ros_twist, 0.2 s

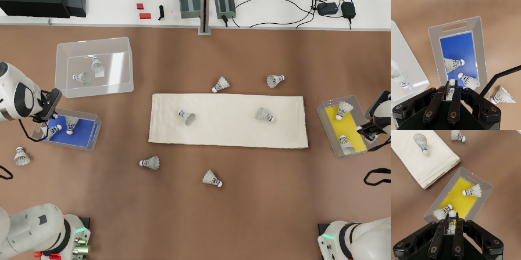R 418 -635 124, 16 19 -97, 78 -62 1, 22. L 469 635 106, 0 0 -100, -95 31 0, 19. Camera 11 14 1241, 33 2 -94, 2 -100 -1

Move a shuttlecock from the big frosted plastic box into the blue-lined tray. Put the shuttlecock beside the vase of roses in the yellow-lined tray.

right_twist: {linear: {x: 0.000, y: -0.003, z: -0.007}, angular: {x: -0.02, y: 0.02, z: 0.01}}
right_gripper: {position: 0.000}
left_twist: {linear: {x: 0.002, y: -0.001, z: -0.002}, angular: {x: 0.00, y: 0.00, z: 0.00}}
left_gripper: {position: 0.000}
